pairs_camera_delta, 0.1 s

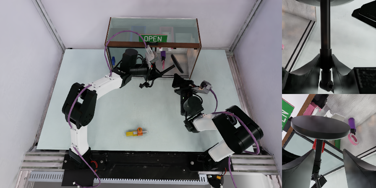R 189 -83 914, 6 -93 35, 64 31 70, 46. L 95 -104 955, 94 -8 33, 26 78 -57, 18. Camera 955, -2 -51 -86

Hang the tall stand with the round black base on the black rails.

R: position x=+0 y=+0 z=+0 rotation rx=-0.1 ry=+0.1 rz=+0.0 grip=+1 | L: position x=+56 y=-7 z=-8 rotation rx=+8.2 ry=+10.6 rz=+2.1 grip=-18
